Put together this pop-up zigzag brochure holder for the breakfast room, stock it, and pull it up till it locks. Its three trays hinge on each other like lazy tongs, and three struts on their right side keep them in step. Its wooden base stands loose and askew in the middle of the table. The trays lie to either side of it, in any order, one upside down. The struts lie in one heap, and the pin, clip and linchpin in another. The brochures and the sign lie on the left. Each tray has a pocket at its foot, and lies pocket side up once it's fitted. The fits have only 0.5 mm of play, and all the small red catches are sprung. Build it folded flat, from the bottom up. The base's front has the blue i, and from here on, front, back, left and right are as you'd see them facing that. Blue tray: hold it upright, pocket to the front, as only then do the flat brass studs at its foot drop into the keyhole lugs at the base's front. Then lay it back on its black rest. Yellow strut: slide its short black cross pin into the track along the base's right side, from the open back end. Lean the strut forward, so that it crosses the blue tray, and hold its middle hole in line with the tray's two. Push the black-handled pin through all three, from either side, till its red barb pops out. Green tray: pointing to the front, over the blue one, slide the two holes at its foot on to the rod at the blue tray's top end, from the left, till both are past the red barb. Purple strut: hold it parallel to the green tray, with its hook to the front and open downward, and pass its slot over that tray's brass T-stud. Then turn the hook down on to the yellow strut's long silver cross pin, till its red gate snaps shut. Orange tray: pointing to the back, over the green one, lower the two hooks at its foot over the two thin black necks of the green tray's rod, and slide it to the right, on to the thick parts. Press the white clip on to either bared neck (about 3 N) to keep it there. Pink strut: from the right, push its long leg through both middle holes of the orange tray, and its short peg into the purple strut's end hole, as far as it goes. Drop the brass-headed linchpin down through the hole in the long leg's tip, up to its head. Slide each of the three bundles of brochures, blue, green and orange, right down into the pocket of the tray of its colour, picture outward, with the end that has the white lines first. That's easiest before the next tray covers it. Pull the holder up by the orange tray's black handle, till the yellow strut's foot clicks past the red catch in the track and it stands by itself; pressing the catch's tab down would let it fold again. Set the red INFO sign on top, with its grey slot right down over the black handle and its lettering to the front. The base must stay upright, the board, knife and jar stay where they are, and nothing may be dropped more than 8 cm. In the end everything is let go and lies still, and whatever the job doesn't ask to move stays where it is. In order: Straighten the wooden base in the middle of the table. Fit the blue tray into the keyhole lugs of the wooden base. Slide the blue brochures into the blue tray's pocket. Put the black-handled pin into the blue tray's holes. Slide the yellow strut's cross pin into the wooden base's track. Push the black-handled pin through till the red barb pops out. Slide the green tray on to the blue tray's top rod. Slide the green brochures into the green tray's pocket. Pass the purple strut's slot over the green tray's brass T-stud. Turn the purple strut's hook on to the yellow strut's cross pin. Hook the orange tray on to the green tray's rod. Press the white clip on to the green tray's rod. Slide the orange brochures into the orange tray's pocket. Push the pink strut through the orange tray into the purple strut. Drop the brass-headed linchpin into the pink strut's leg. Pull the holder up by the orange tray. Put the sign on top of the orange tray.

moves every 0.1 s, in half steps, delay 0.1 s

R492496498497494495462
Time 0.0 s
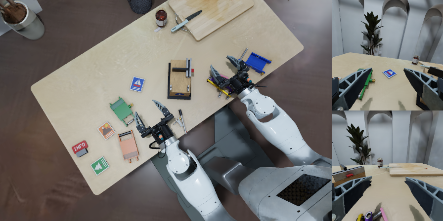C581 R556704336445511583583503555079e635680219 L476699287447508584583484554079e554680167

R484492496495488488462
R474480496492480482475
R466474494489476477494
R465468494489474477500
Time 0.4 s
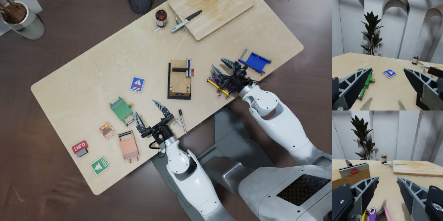C581 R552704335437525574576497565041e638680224 L476699287447508584583484554079e554680167

R463468493491474477500
R464470495491474477500
R464470495489472477500
R464468495490472475500
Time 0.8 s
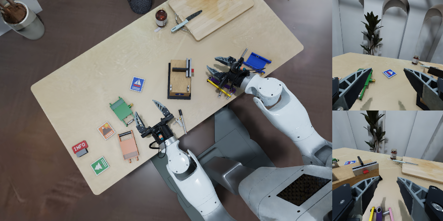C581 R545700333431543558561492579041e640680237 L476699287447508584583484554079e554680167

R464468495492474475500
R462468495491474477500
R464472495491474477500
R464472497489474477500
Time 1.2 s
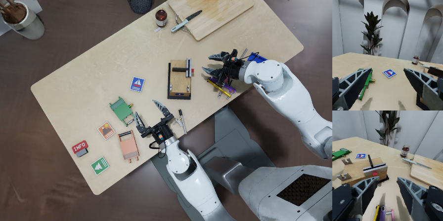C581 R539696331430558542546490588041e640678253 L476699287447508584583484554079e554680167

R464476497491470479500
R477480503496484485500
R481484502494486482500e552374650
R472486489488480474500e546320684
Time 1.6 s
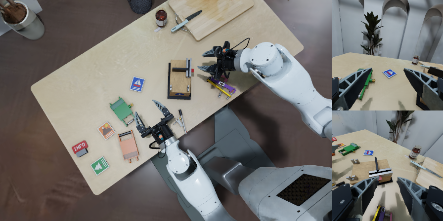C581 R532691329431567526529493596041e639667276 L476699287447508584583484554079e554680167

R478486499487474460500e514292691
R491496510486476455500e480298660
R509496529494486464500e475348603
R505492532498490475500e468396558
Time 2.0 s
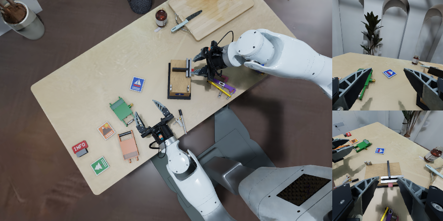C581 R527690326442581509512498599041e638645297 L476699287447508584583484554079e554680167

R489492512498488483500
R484494500497488489500
R487500501498494493500
R491508504e483474510
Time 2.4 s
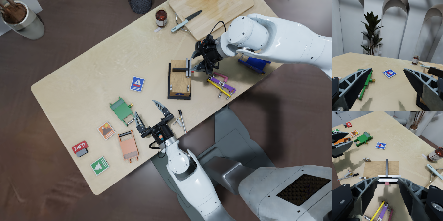C581 R525689327449586503505499600041e633633303 L476699287447508584583484554079e554680167

R490512500500498498500e486472509
R493512504
R491510502500498498500
R494504499
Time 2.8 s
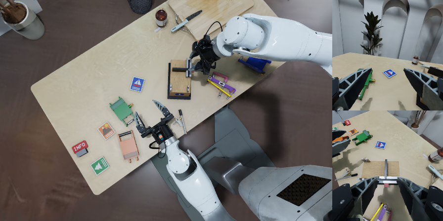C581 R523691327450586503504499600041e630630305 L476699287447508584583484554079e554680167

Re495488503
Re497488503
hold
hold
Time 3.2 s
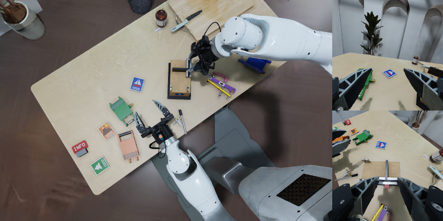C581 R523691327450587502504499600041e629628305 L476699287447508584583484554079e554680167

hold
hold
R492516498500500500488
R485530494500500500488
R478546490499500498493
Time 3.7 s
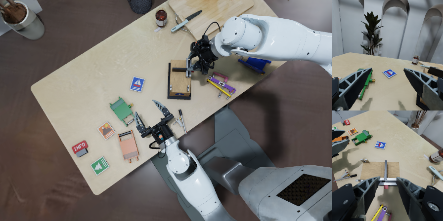C581 R521693327450586503504499600030e628629305 L476699287447508584583484554079e554680167

R477544492e471500501
R481538495e475494502
R488528499
R488522499
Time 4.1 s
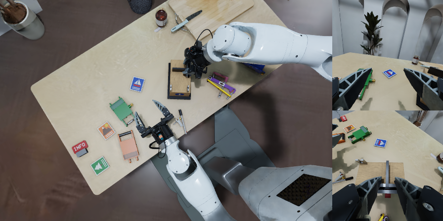C581 R518700326450587502504500600030e623630305 L476699287447508584583484554079e554680167

R490520498
R492518498
R493516496e489488503
R493512496e491484504
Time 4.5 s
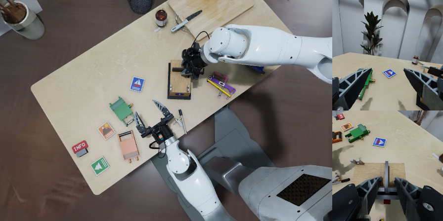C581 R516704326450587502504500600030e621630305 L476699287447508584583484554079e554680167

R496510501
R494510501
R494510499
R497508497
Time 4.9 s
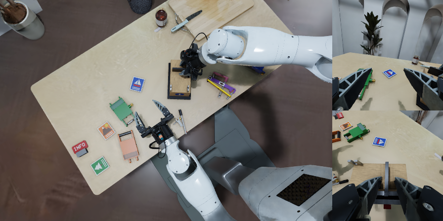C581 R515705327450587503504499600030e619629305 L476699287447508584583484554079e554680167

R499506496
R499504496
R499502498e498490501
Re498490501
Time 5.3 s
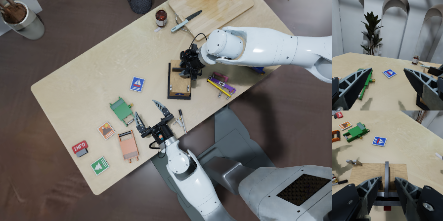C581 R515706326450587502504500600030e619629305 L476699287447508584583484554079e554680167

hold
hold
hold
R500500498500500502471
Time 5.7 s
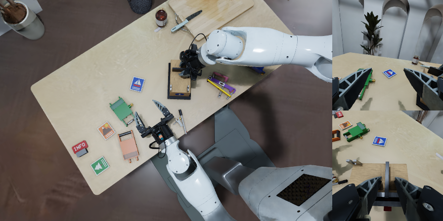C581 R514706326451587502504499600030e618628305 L476699287447508584583484554079e554680167

R500500498500500502471
R502502500500500500484
R502502500500500500494
R502502500500500500494
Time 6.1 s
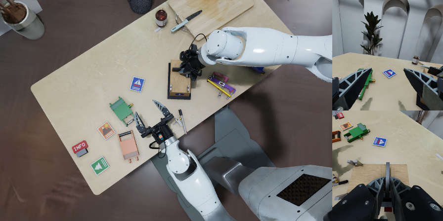C581 R514706326450587502504500600007e619628305 L476699287447508584583484554079e554680167

R502502500500500500494
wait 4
R502496500
R502488500
R500482500500496500494
R494476499500492500494
R486476497500484502494
R477476494501476504494
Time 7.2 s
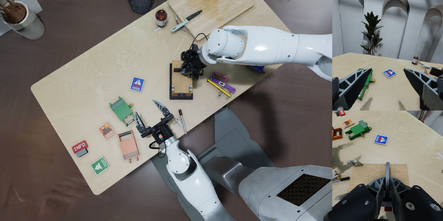C581 R516706326452588499498500600007e618626305 L476699287447508584583484554079e554680167

R473476493501472504494e470466503
R473476493501472504494e469468501
R474476496503472505494
R474478498501474506494
